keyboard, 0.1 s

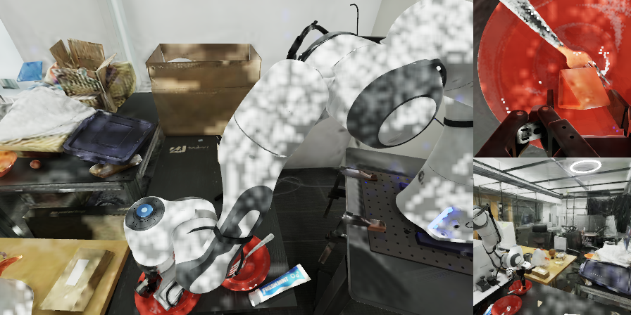R -201 688 305, -9 99 9, -60 1 -80, 58. Camera 725, 0 63 78, 100 0 0

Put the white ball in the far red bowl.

> d2 r13 s1
